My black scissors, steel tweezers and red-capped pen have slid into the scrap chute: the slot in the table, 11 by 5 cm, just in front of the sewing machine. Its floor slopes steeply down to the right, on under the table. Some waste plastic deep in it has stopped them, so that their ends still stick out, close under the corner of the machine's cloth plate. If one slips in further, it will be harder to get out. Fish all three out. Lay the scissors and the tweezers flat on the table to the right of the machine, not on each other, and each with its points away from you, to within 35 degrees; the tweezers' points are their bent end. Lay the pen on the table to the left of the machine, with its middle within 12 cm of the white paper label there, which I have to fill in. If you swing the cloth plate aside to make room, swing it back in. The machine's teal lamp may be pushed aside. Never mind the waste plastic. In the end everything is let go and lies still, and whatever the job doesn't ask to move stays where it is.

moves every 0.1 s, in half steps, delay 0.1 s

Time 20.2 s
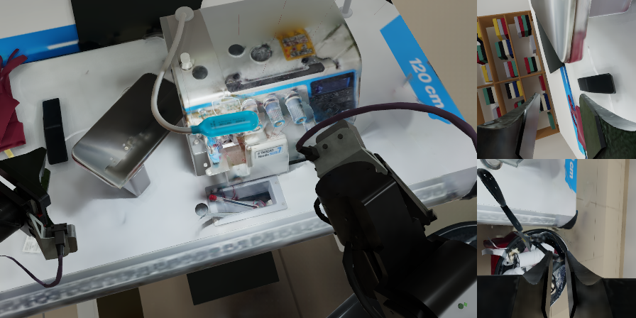C562 R552635313525552582572433520015 L422665337554532578483595473045

R506502516523530547490
R499502527525532548490
R499502535527532546490
R498502541531532547490
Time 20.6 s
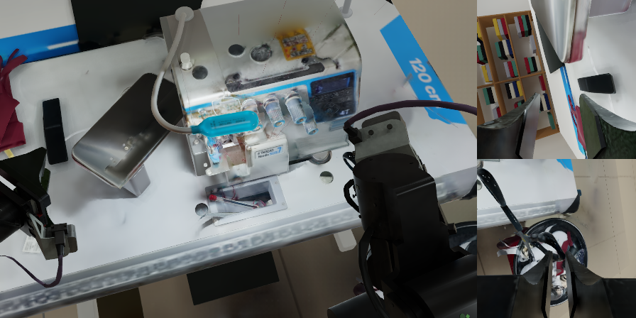C562 R559636311536552577583444498015 L422665337554532578483595473045

R500502546531532546490
R501502552534532544490
R502500554538532545490
R504500557540532544490
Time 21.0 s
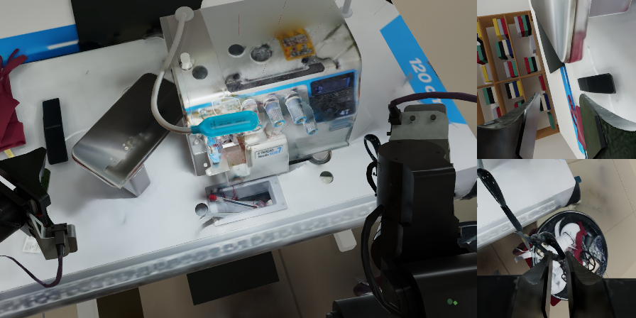C562 R563637313546552572587458475015 L422665337554532578483595473045

R507498560542532544490
R510498563545532543490
R512498565546534543490
R514500566549532542490
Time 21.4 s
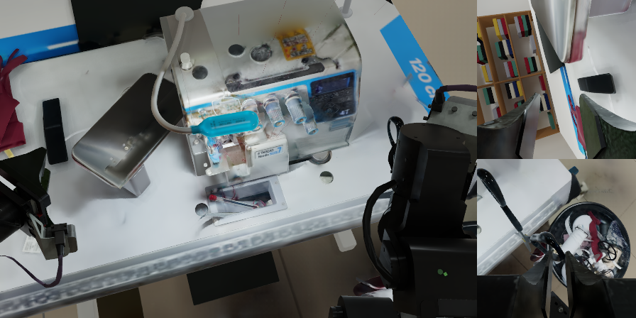C562 R568639316555552565583477449015 L422665337554532578483595473045

R516500566549532542490
R518502567551534540490
R519502567552534539490
R519504569554534539490
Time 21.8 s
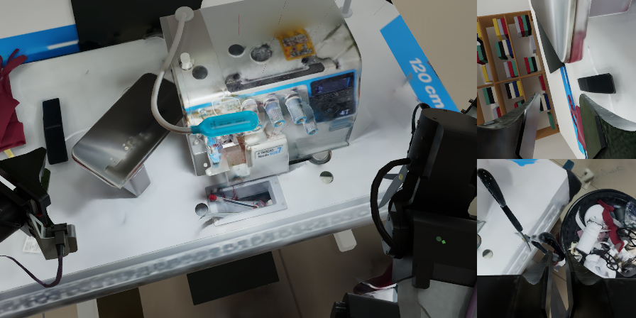C562 R573642320560554559573493432015 L422665337554532578483595473045

R521504568556534538490
R521506568556534538490
R519506569558534538490
R517508569558534538490
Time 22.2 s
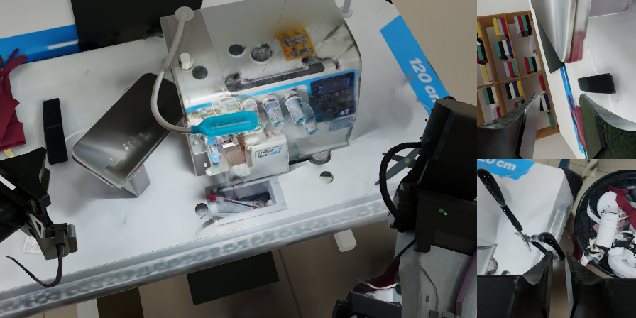C562 R578647324565557551553514417015 L422665337554532578483595473045

R517510569561534537490
R513514568559534536490
R512516565561534537490
R505518567560534539490
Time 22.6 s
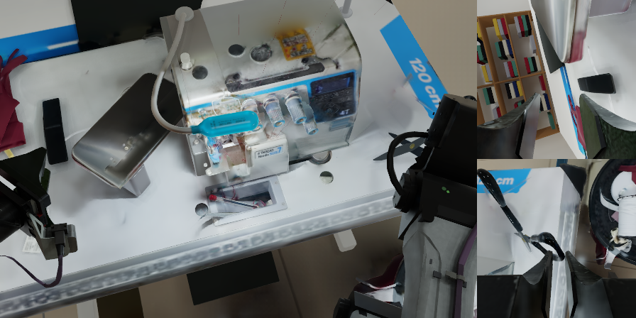C562 R581653328566559546535530411015 L422665337554532578483595473045

R501520568560534541490
R494522569560532541490
R490522568560532541490
R487524565562532541490
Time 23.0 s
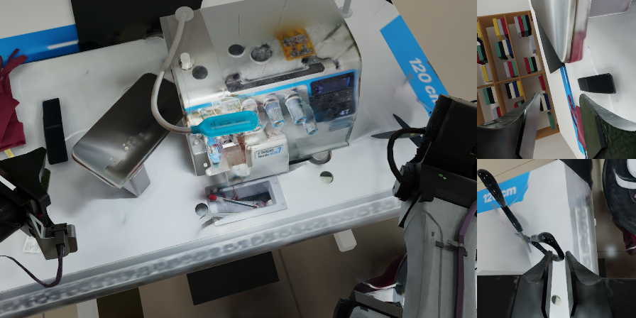C562 R582661334565564542508549413015 L422665337554532578483595473045

R483522564562534541490
R479520565561534543490
R474518566561532543490
R472518565561532543490
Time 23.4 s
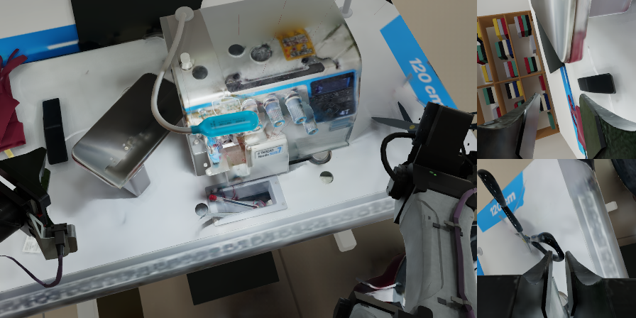C562 R580668337562568540486559421015 L422665337554532578483595473045

R469520562561532543490
R465520561561532543490
R463518561562532545490
R461518560558524538490
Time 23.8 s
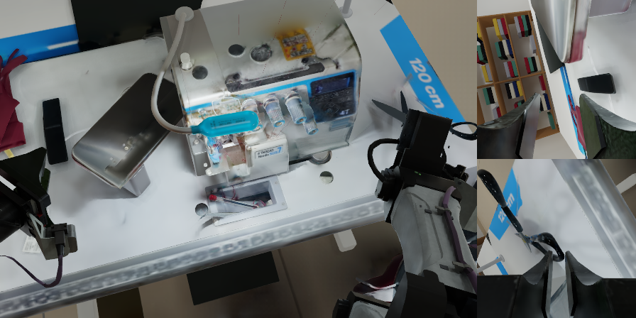C562 R576676341557571540460567437014 L422665337554532578483595473045

R459520560551514532490
R465522553546506520490
R473522547542502513490
R483502541537500510490
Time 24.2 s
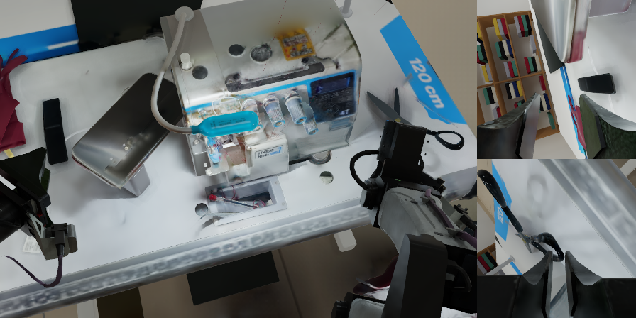C562 R572684344554572544451569447014 L422665337554532578483595473045

R486498538531498508490
R486500531525496509490
R485502527521496508490
R484502521518496509490
